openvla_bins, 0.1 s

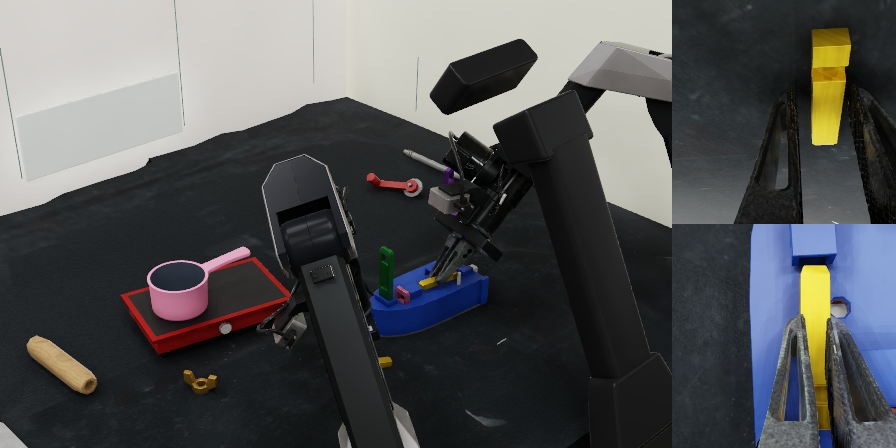R 151 73 1461, -60 80 -1, -56 -41 72, 11. L 40 182 1366, 25 83 50, -20 -47 86, 25. Camera 843, 0 -87 -49

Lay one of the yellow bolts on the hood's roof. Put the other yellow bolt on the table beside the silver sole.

128 128 128 128 128 128 0 128 126 127 129 128 128 70
